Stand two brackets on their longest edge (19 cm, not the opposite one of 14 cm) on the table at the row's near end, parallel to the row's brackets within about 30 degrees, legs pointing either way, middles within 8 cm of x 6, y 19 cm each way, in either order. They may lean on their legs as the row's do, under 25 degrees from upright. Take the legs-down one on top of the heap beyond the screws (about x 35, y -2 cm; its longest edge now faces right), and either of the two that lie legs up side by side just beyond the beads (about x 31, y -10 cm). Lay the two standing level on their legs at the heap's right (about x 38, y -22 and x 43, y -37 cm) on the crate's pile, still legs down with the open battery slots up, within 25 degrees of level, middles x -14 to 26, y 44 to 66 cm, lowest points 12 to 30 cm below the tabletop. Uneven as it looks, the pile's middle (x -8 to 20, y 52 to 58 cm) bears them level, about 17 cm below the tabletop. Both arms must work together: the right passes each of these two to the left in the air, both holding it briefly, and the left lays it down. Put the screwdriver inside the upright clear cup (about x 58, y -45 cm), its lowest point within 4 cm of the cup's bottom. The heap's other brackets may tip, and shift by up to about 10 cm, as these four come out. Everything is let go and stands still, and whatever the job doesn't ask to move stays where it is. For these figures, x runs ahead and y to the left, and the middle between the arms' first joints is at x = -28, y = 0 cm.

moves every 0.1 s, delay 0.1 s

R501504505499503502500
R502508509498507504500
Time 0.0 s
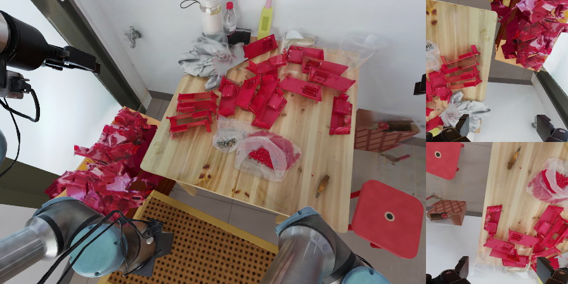C566 R600587311507588548401500514087 L420587338506588547401498517088

R504521523495517510500
R506532535493525515500
R509546550489536521500
R510555561487544525500
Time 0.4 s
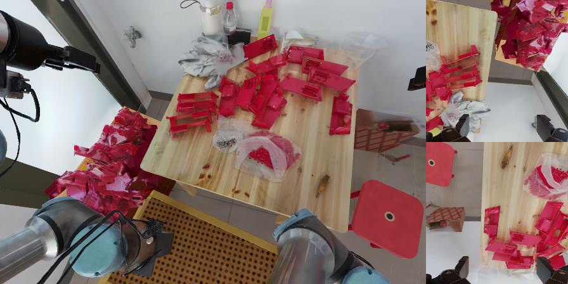C566 R602592316506590543405492529087 L420587338506588547401498517088

R511562569485550528500
R511566574484553530500
R511569576484555531500
R511570578484555532500
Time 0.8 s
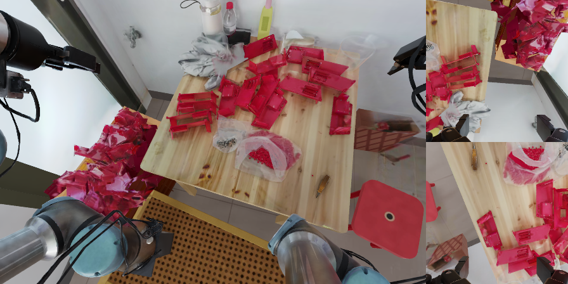C566 R605607333498595531429477566087 L420587338506588547401498517088

R512570578484555532500
R511570579484556532500
R512570579483556532500
R511570579483556532500
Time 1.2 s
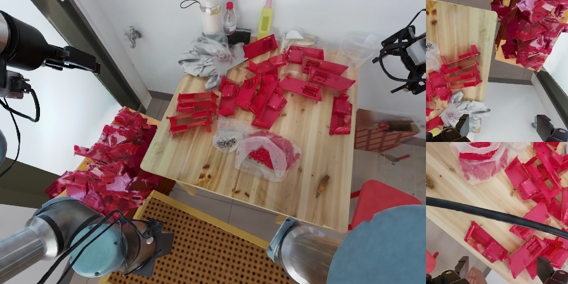C566 R608624351484596522473474593087 L420587338506588547401498517088

R512571579483554532500
R512571578484553531500
R512572577486546527500
R512573575488540524500
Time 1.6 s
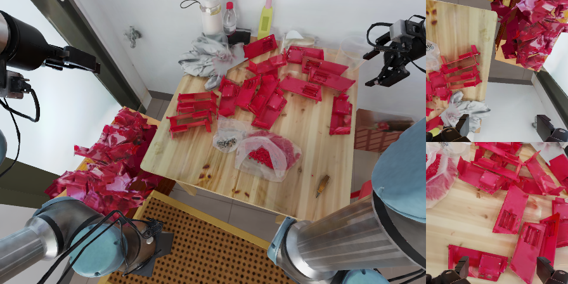C566 R611643372466592521527489596087 L420587338506588547401498517088

R511571570491530518500
R510569565494521513500
R508557552496513508500
R506546541498507504500
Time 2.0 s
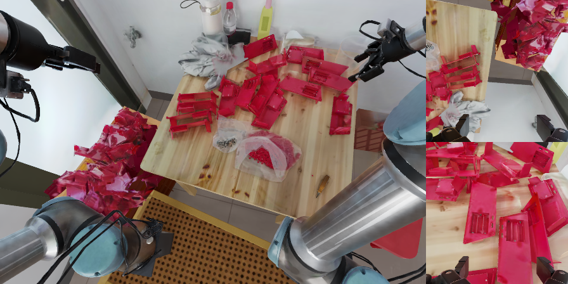C566 R613657386460589523546498589087 L420587338506588547401498517088

R504531527499504502500
R502519516
R501510509
R501505505
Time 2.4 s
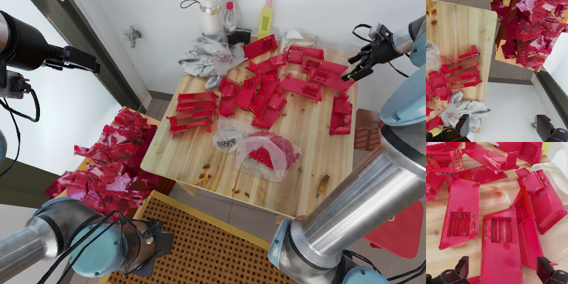C566 R614665392459588523549500587087 L420587338506588547401498517088

R501502503
R500501502
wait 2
R500507500
R500514499
R500529497500499500500
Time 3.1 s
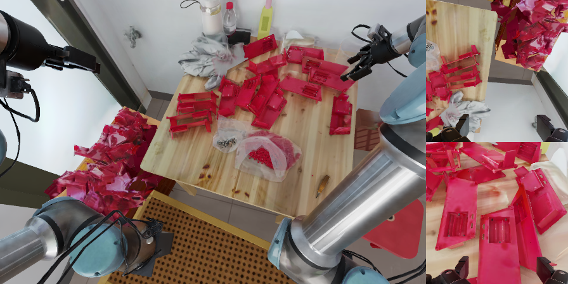C566 R615665393459588523549500587087 L420587338506588547401498517088

R500543494500498500500
R500545494
R501544495
R501537496
